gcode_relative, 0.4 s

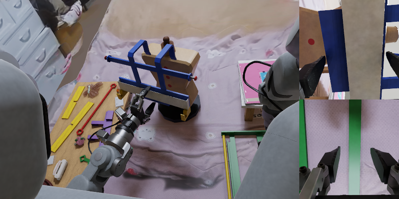R 369 -363 66, -25 -3 -97, -8 100 -1, 47. L 544 43 234, 94 -34 -4, 4 0 100, 84. Camera 1 -193 860, 61 29 -74, 19 -96 -22

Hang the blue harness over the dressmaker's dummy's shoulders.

T1 G91 G1 X0.0 Y0.0 Z0.0 A0.0 B0.0 C0.0 S46.9
T2 G91 G1 X42.5 Y-15.3 Z-1.1 A0.2 B0.1 C-0.2 S42.9
